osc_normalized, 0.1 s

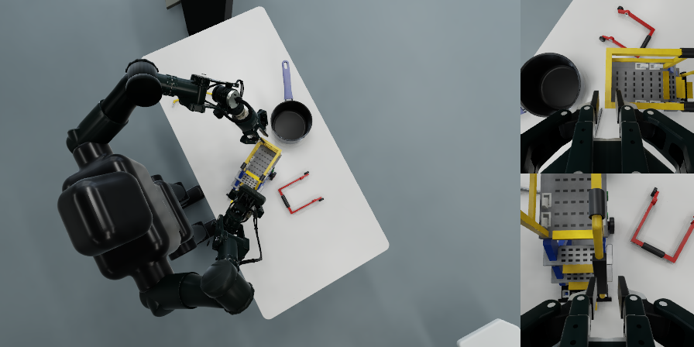R 346 -105 210, 37 20 -91, 47 -88 0, 24. L 478 63 256, 26 -43 -87, -86 -50 -1, 23. Camera 320 -207 1512, 7 13 -99, 88 -47 0

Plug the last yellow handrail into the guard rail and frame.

[0.000, -0.041, 0.012, 0.005, -0.010, -0.028, 0.46, -0.024, 0.042, -0.016, 0.007, 0.001, 0.020, 0.41]
